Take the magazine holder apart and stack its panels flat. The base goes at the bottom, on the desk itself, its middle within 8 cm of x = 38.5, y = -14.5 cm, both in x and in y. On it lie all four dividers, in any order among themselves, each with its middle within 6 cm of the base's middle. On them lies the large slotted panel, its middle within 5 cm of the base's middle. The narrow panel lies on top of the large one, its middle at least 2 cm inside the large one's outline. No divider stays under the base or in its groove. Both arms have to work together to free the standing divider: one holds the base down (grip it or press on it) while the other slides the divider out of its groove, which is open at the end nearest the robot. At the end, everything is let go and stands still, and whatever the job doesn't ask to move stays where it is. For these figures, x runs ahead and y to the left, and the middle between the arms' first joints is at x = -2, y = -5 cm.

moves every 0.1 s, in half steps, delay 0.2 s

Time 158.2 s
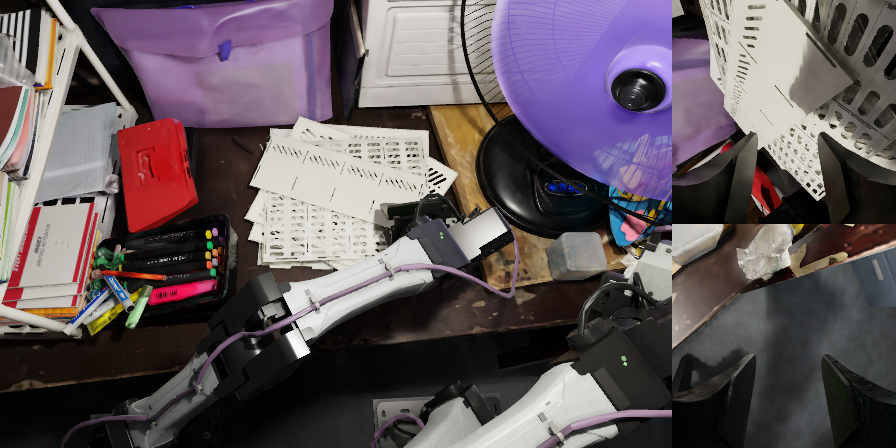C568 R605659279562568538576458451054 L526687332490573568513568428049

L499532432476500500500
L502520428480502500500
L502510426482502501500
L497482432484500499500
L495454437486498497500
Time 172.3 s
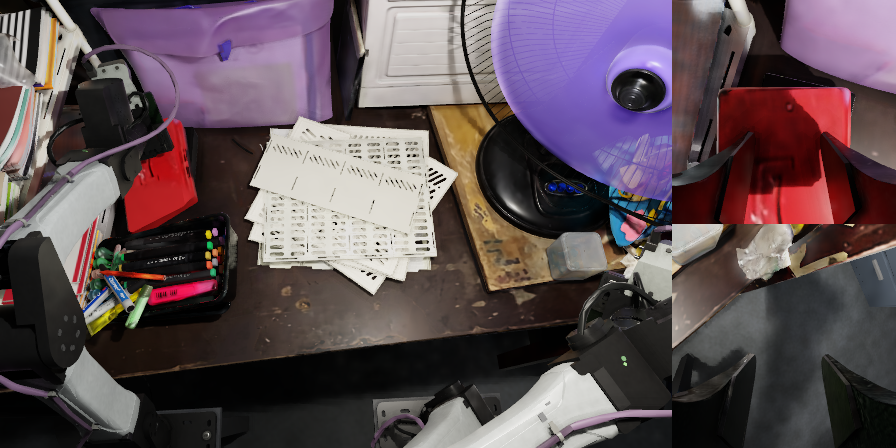C568 R605659279562568538576458451054 L415681372478561576596499529052

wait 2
L503516484490502499500
L504530470482504501500
L503540456474504500500
L505550442466502499500
L510548451468506499500
L517546459470510500500
L523544464472514500500
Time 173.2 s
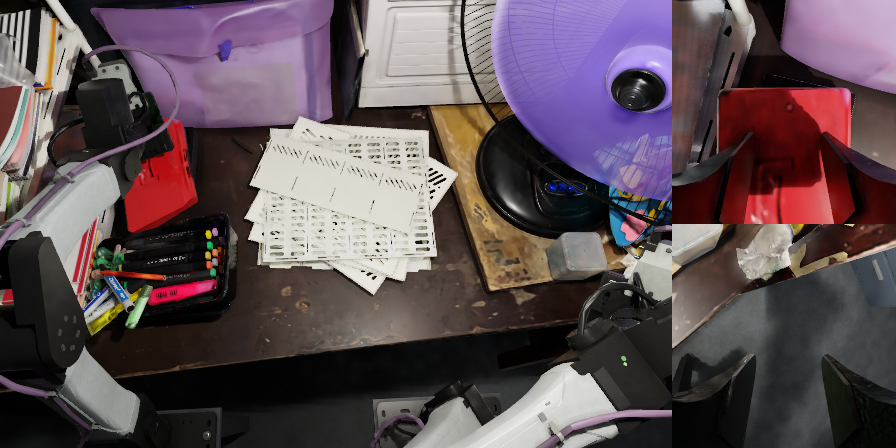C568 R605659279562568538576458451054 L415681372478561576596499528052

L528542470474516498500
L534540479476520496500
L539538485476522496500
L543538487478524494500
L545538490478526494500
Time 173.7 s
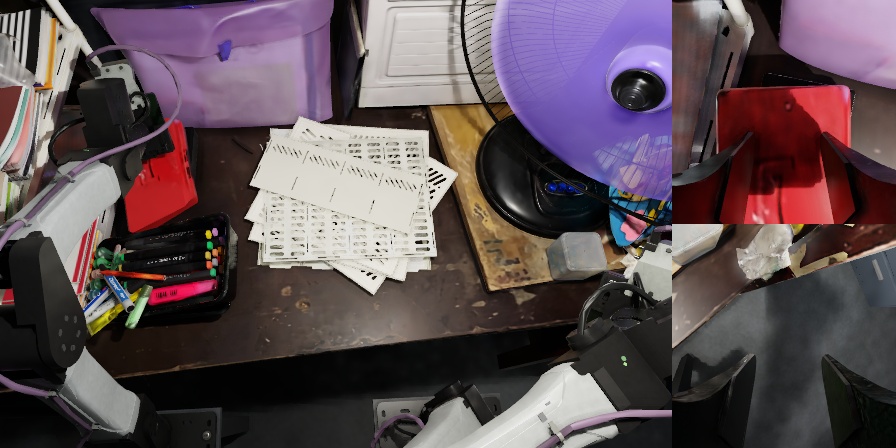C568 R605659279562568538576458451054 L415681372479562576597501526052

L545540490478526494500
L545540492478528494500
L541540487480524494500
L539540487480524494500
L541540487480524494500
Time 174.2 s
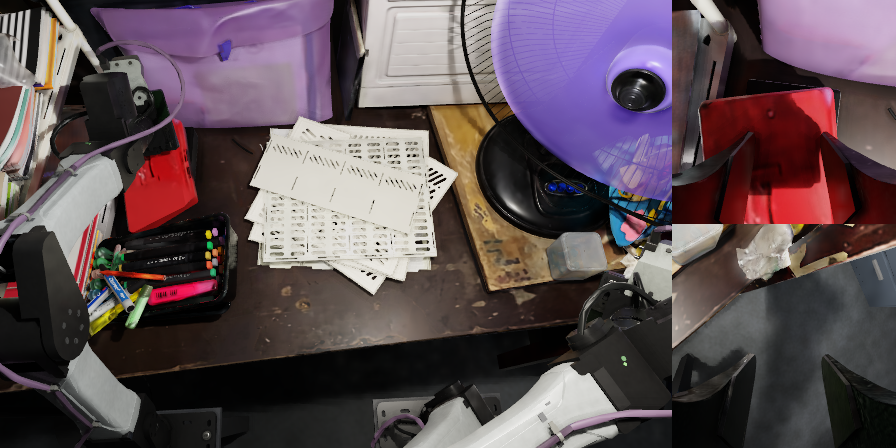C568 R605659279562568538576458451054 L418681374485563576598502518052

L539540487480522494500
L535540485480518494500
L532540480480516494500
L530540478480514494500
L528540478480512494500
